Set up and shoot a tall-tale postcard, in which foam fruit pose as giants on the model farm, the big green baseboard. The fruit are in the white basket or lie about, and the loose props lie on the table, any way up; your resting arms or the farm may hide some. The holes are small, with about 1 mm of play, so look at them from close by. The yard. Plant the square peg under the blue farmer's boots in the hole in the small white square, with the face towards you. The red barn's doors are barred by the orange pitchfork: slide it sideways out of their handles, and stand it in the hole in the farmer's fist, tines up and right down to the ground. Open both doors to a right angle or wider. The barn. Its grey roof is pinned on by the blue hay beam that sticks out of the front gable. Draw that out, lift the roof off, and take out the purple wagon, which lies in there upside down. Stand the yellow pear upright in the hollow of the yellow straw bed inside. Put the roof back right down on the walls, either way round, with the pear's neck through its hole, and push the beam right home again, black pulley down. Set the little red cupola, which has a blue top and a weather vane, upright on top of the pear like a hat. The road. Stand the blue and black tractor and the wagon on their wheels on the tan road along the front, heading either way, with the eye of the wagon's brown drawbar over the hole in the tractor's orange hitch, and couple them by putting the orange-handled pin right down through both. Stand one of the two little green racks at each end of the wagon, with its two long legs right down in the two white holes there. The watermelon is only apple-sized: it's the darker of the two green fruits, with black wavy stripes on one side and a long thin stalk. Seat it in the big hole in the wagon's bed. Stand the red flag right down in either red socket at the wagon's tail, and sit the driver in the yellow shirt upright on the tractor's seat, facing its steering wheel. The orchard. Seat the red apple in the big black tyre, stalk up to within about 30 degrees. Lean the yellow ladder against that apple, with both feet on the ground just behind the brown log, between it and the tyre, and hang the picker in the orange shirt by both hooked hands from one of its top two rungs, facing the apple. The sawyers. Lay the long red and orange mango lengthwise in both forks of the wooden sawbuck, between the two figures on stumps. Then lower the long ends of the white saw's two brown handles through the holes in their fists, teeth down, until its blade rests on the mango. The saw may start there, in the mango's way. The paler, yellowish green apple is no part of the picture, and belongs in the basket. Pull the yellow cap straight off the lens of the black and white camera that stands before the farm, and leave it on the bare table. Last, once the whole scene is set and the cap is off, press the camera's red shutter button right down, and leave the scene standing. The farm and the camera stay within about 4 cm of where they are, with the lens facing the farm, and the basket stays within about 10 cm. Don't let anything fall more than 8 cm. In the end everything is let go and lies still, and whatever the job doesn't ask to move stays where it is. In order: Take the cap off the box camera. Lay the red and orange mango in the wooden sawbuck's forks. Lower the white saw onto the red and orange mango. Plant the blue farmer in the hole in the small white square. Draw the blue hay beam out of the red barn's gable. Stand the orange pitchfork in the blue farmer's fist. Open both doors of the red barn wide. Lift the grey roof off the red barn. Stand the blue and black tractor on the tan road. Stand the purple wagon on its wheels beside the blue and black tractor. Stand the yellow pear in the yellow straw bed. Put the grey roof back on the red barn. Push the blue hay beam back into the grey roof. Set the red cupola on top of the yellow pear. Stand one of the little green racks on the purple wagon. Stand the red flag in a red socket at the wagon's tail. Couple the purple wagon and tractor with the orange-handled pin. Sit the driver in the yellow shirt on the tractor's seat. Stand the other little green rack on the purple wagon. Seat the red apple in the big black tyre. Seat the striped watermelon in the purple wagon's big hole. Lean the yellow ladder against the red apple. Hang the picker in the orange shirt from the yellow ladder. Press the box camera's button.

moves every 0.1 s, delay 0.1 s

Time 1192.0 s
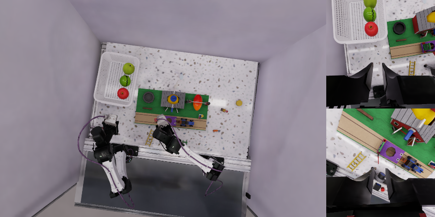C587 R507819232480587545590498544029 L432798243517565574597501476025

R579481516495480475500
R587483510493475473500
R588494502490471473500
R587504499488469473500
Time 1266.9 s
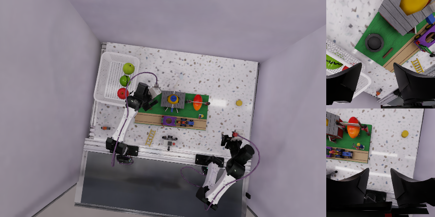C587 R600799224497567574600501504056 L471820278530593523560500420087

L421495511501467497500
L420497504501467497500
L420497500501467497500
L437512501501472497500
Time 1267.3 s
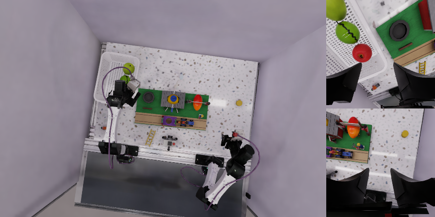C587 R600799224497567574600501504056 L444818282522592533583500445087

L454525506501477498500
L480537511501486498500
L498541515501493499500
L503539516501495499500
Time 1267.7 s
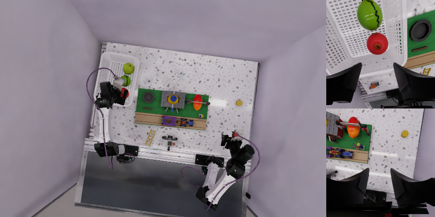C587 R600799224497567574600501504056 L429823282516591538593498464087

L504536513500496500500
L505528509
L505521507
L504516504
